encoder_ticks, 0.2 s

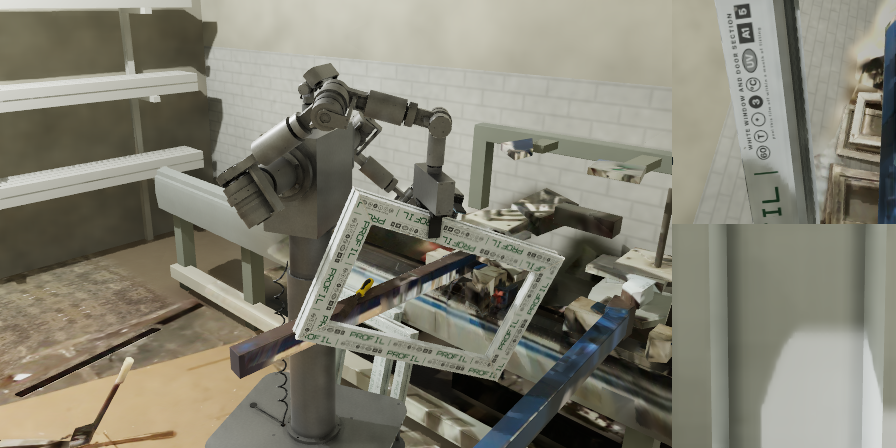R joints 36 92 109 51 -11 77 -21, 433 -199 1303, -4 5 -100, 59 -80 -6, 52. L joints 41 77 -16 -88 23 5 2, 463 -9 1249, 44 -90 2, -22 -13 -97, 81. Torso joints 141. Base. Camera 755 -1623 1840, -35 87 -34, 93 37 0
2452,3090,3288,2632,1918,2927,1809,52,2519,2920,1867,1041,2313,2103,2074,81,141,0,0,2048

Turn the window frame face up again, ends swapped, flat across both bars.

2446,3090,3293,2628,1912,2928,1786,12,2522,2927,1863,1044,2306,2106,2067,82,141,0,0,2048
